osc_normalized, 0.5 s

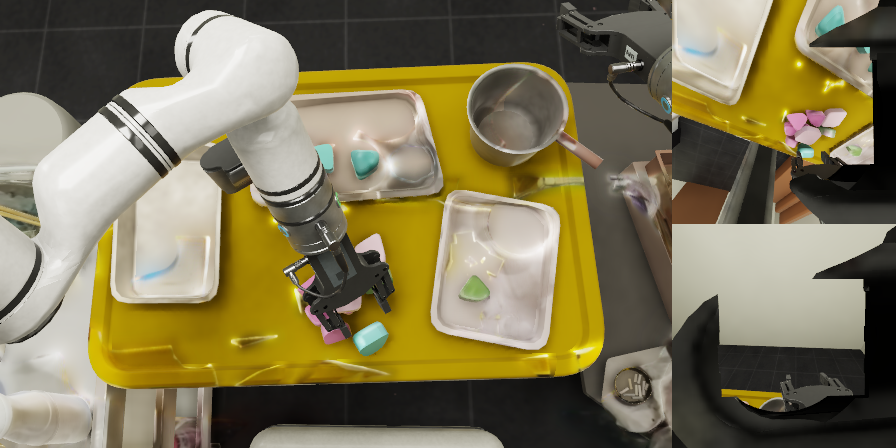R 521 -225 179, 81 13 -58, 15 -99 -2, 62. L 247 15 53, -42 -26 -87, 52 -85 1, 43. Camera 164 4 700, 27 6 -96, 0 -100 -6

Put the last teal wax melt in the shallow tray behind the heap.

[0.000, 0.000, 0.000, 0.000, 0.000, 0.000, -1.00, -0.093, -0.040, -0.162, 0.010, 0.004, 0.023, -0.59]
